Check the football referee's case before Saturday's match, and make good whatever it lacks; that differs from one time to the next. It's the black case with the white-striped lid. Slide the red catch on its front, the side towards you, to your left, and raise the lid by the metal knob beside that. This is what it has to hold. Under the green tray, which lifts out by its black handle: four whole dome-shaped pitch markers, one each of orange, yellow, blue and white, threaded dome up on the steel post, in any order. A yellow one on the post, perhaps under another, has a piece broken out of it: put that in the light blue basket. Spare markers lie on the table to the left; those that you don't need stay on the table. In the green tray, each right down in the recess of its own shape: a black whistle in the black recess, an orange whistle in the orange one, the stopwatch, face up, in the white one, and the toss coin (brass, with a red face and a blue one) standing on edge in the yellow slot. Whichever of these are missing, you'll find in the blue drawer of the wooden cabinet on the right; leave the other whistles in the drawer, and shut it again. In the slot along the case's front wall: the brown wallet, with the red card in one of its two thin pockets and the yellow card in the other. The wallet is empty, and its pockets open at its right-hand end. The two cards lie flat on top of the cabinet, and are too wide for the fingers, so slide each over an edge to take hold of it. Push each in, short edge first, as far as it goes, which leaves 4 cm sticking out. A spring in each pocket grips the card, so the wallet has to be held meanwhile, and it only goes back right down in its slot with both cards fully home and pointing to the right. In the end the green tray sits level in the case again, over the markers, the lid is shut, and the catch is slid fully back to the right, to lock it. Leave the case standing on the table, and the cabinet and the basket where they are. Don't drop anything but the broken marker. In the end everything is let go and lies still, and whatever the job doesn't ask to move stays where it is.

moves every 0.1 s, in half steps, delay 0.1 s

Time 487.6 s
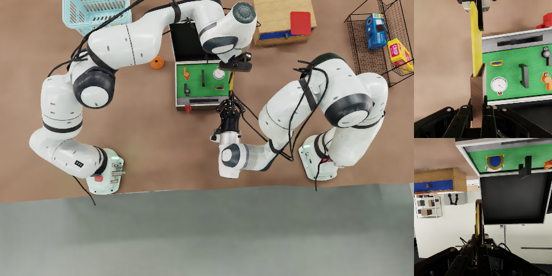C578 R523747353504499600400495504004e585654316 L525744382501600508400500508017e414668331

R513520517511506505497 L505502477
R514520516514506504497 L506502475
R512520515514506504497 L505502477
R509520508511504505497 L502502482
R507518507510504504496 L499502486
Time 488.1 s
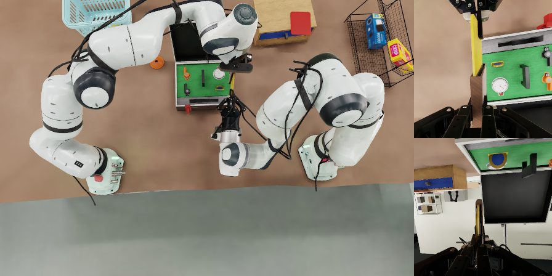C578 R524748355504495600400495504004e583656317 L526744381501600508400500509017e414668331

R508516510509504505497 L499502486
R508516514507506504497 L499502486
R508516517507506504497 L499502486
R508516521507506504497 L499502486
R507514523507506504497 L499502486
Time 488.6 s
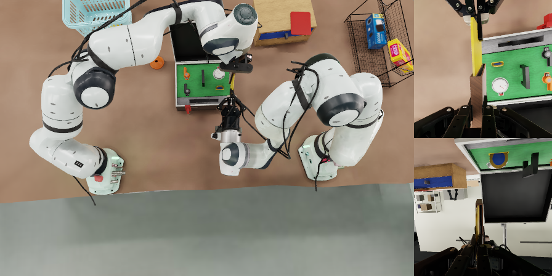C578 R524748356504493600400495504004e582657317 L526744381501600508400500509017e414668331

R508514526506506506497 L499502486
R509514527504506505496 L499502486
R508514521504504505496 L499502486
R507514519504504505497 L499502486
R508516517502504504497 L498502487
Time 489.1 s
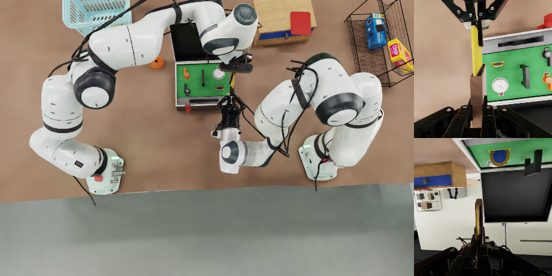C578 R525748358504491600400495504004e582657318 L526744381501600508400500509017e414668331

R508516514501504505497 L498502487
R508516514501504505497 L498502487
R507516511501504505497 L498502487
R507516511501504505497 L498502487
R507516511501504505497 L498502487
R507516511501504505497 L498502487
R507516511501504505497 L498502487
R507516511501504505497 L498502487
R507516511501504505497 L498502487
R507516511501504505497 L498502487
R508516521501504505497 L498502487
R509514531501504505497 L498502487
R510514541501504505497 L498502487
R510514548501504505497 L498502487
R510514541501504505496 L499500486
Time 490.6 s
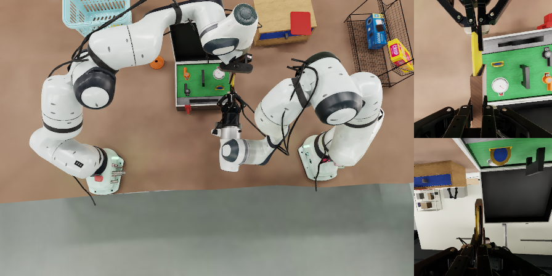C578 R525748360504491599400495504004e582657319 L526744381501600508400500508017e414668331

R512514538501506505497 L500500484
R512514531500506504519 L501500479
R511514528500506504519 L501502479
R511514523500506504517 L500502481
R516514517500506504508 L494502491
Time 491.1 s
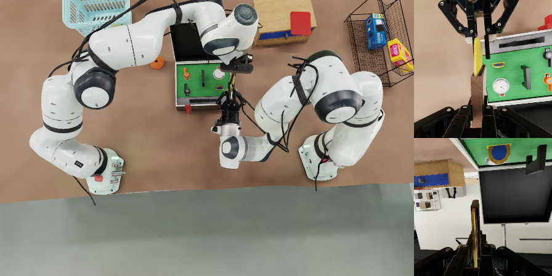C578 R524749363504490599400494503019e582657320 L527744379501600507400501509017e414668331

R516514512499506502500 L488504504
R515512507499506502500 L486502508
R514512504 L488502509
R514510504 L488500509
R512510503 L488500509
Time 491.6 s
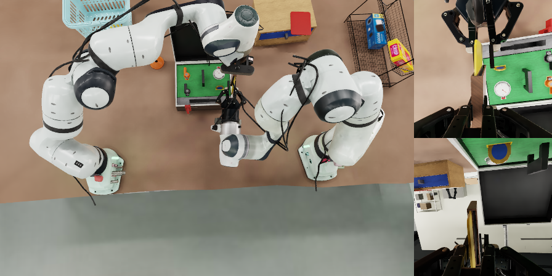C578 R524749365504490599400493504023e582658320 L527744378501600506400501509017e414668331

R513510501 L489500507
R513508498 L490500505
R509506496 L492500502
R504502493 L492500502
R497498470 L492498505
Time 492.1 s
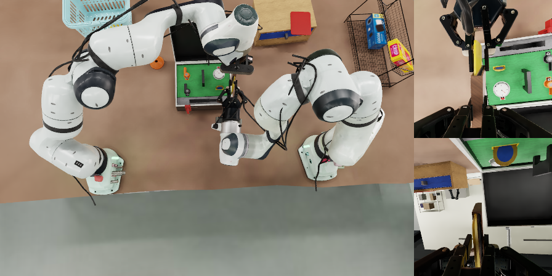C578 R526751366507491599400493506023e582658321 L527745378501600506400501508017e414668331

R492496451 L494496506
R494496429 L494496506
R497492414 L496496507
R526492427504498490500 L496496507
R553492443503500483500 L497496505
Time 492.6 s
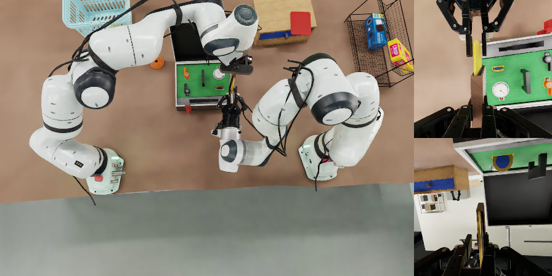C578 R526751358507492599400494507023e580659319 L526745378501600505400500508017e414668331

R578490468503500476500 L498496503
R594488485502498471500 L498496503
R603486504500498462500 L496498507
R598480524501496456500 L496500507
R588480547500496451500 L498502503
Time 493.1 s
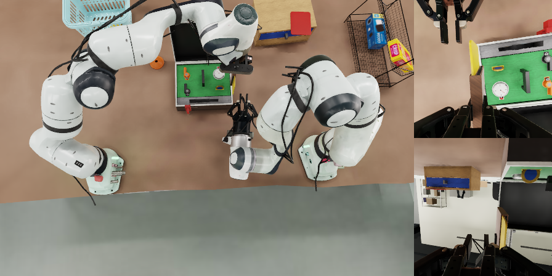C578 R540754352508492599401508509023e581658317 L526744379501600506400500508017e414668331

R580486561496496449500e573442481
R572490570496496446500e575442480
R565488575494494445500
R559488576495492443500
R558490578497492444500
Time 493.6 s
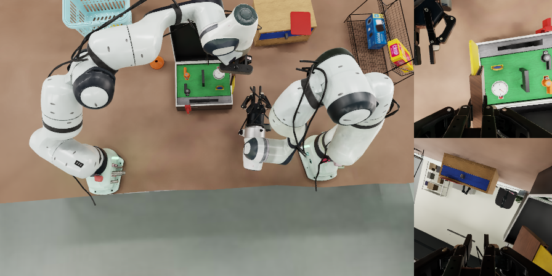C578 R555756363509494599408537510023e589652318 L526744379500600506400500509017e414668331

R558492578497492444500
R559496576496492446500
R560500574495492447500
R560500574495492447500
R561500573496494449500
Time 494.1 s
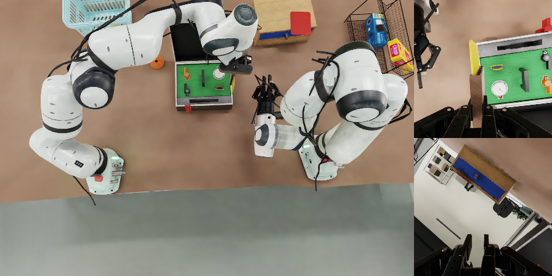C578 R567758376507495600423563509023e596648319 L525744379500600506400499509017e414668331

R561502570495494450500
R561504570494494452500
R560508567494494452500
R562508568495494455500
R563510566496494457500
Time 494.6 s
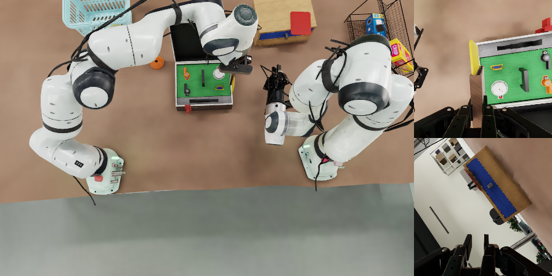C578 R579761390507496600443582507023e601647323 L525744379500600506400499509017e414668331

R564512565494494459500
R563516562494494459500
R561520561493494461500
R561524558493494461500
R561528558494496464500
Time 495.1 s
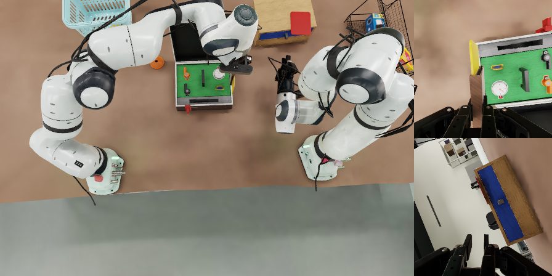C578 R592764403506497600461592506023e605648330 L526744379500600507400500509017e414668331

R561532558494496464500
R561534558494496464500
R560534560494496464500
R557534563494496464500
R552532560493496465500
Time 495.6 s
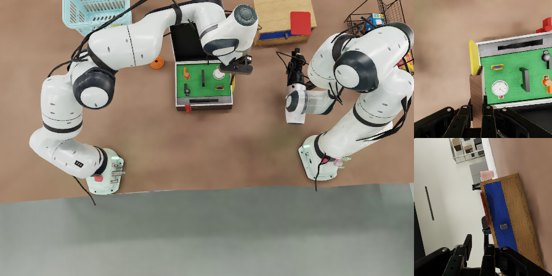C578 R605768414506498600479598504023e609650338 L526744379500600507400500509017e414668331

R534526544493496473500
R523524542493496477500
R514520539494494480500e498510515
R509518538495494481500e494510513
R507516535496494484500
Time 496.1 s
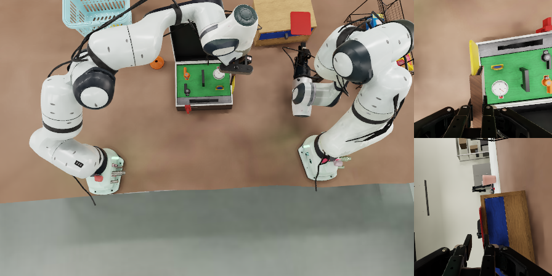C578 R614772424507499600491600502023e612652344 L526744379500600507400500509017e414668331

R494514522497494486500
R487514518496494488500
R483512516495492490500
R482510517495492492500
R484508518495492492500e487500494
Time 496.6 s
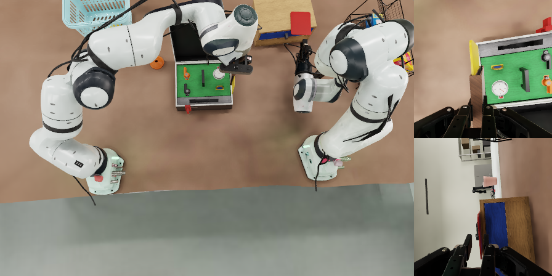C578 R616773429507498600494600502023e612654345 L526744379500600507400500509017e414668331

R484508518495494492500e483502494
R482508517495492492500
R481508512497492493500
R485508505496494495500
R486510501496494495500
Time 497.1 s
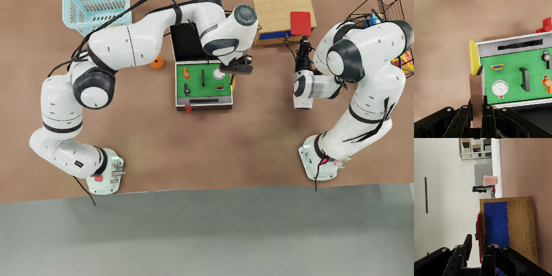C578 R616772432507498600495600502023e610654345 L526744379500600507400500509017e414668331

R485510498496494495500
R485508498496494495500
R486508496496494495500
R486506496496494495500
R490502496498496496500
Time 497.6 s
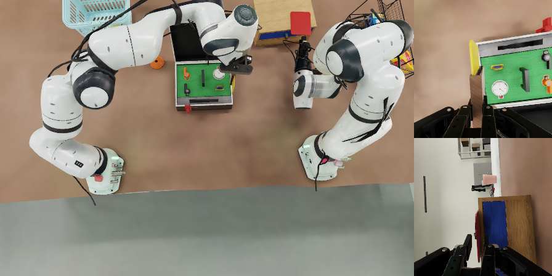C578 R615773432506499600495600501023e610655345 L526744379500600507400500509017e414668331

R495500497
hold
hold
hold
hold
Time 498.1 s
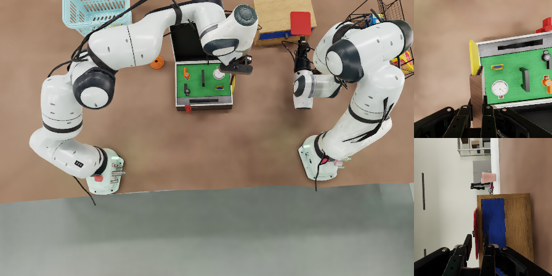C578 R614774432504500600497600500023e610654345 L526744379500600507400500509017e414668331

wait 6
R499494509501500498500
R497492520
R497490528
R494490536500500496500
R494492541
R496494542e490500496
R498496541e486504496
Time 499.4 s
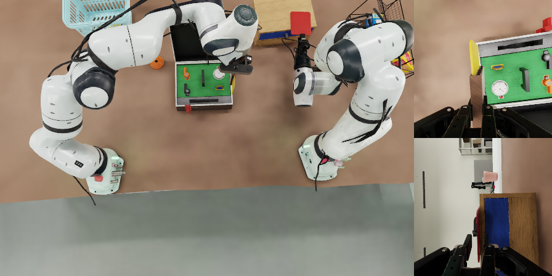C578 R614772436504500600499600500023e610654345 L526744379500600507400500509017e414668331

R498498538
R494502536
R497504536
R499508528
R499510521
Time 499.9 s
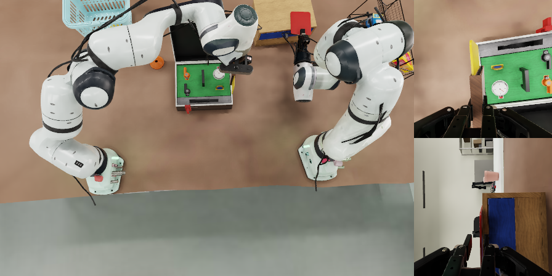C578 R614771441504500600499600501023e609654344 L526744379500600507400500509017e414668331

R498512515
R498512511
R498512511498500499478
R498512511498500499478
R499510509498500499481
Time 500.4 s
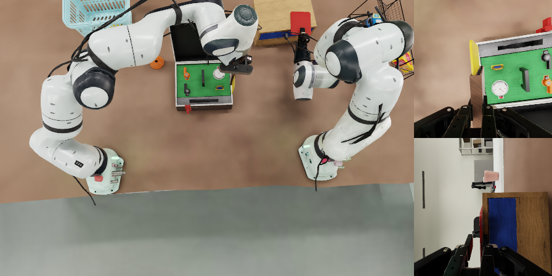C578 R614771443504500600499600500015e609654344 L526744379500600507400500509017e414668331

R500506504500500500490
R501504503e490504501
hold
hold
R499502497
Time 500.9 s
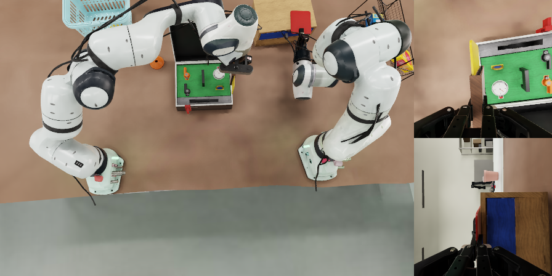C578 R614772444504500600500600500004e608655345 L526744379500600507400500509017e414668331

R500502496
R500502496
R500502496
hold
hold
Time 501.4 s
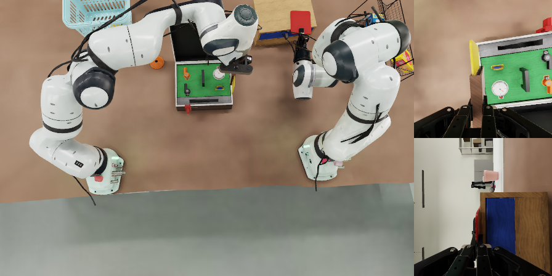C578 R614772444504500600500600500004e608655345 L526744379500600507400500509017e414668331

R498482487
R496462479
R485454456500500507497
R471446436503502514497
R461446418506504520497
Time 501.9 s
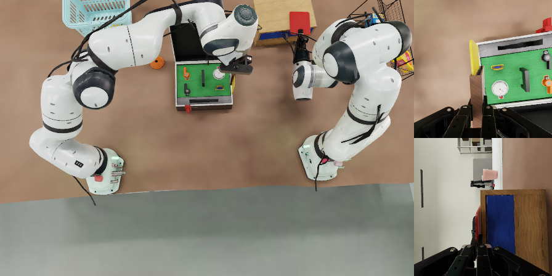C578 R612771441503501600498600499004e608654343 L526744379500600507400500509017e414668331

R452450410508504526497
R449452408509502527497
R452452410512502526497
R455452412512504526497e489476444
R457452413514504527497
